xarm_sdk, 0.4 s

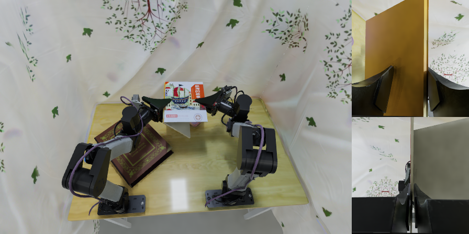R 358 -128 252, 59 80 5, -2 8 -100, 4. L 359 5 236, 74 -67 -1, 1 0 100, 55. Camera -169 -17 908, 56 -1 -83, -6 -100 -3
right.set_servo_cartesian([357.5, -127.9, 251.7, -87.2, 3.6, -36.2])
right.set_gripper_position(40)
left.set_servo_cartesian([359.4, 5.4, 235.7, 90.6, 0.4, 48.0])
left.set_gripper_position(535)

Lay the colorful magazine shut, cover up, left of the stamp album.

right.set_servo_cartesian([354.8, -125.4, 251.0, -87.2, 3.6, -35.1])
right.set_gripper_position(0)
left.set_servo_cartesian([354.0, -9.4, 245.2, 91.6, 0.6, 45.5])
left.set_gripper_position(176)
